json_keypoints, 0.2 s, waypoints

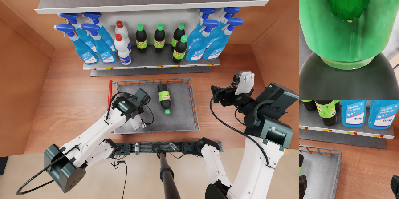R 269 -291 313, 81 12 -58, 15 -99 0, 93. L 206 132 133, 20 12 -97, -47 88 1, 64. Camera 64 27 792, 30 1 -95, -2 -100 -1
{"right": {"points": [172.0, -305.5, 382.6, 260.4, -235.0, 313.3, 277.1, -346.3, 312.9]}, "left": {"points": [182.1, 117.7, 249.6, 186.9, 169.1, 133.5, 226.1, 95.1, 132.5]}}

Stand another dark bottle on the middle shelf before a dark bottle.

{"right": {"points": [172.0, -305.4, 382.6, 260.3, -234.6, 313.4, 277.2, -346.6, 312.9]}, "left": {"points": [182.9, 118.3, 250.6, 197.9, 152.2, 134.5, 218.1, 114.5, 134.0]}}
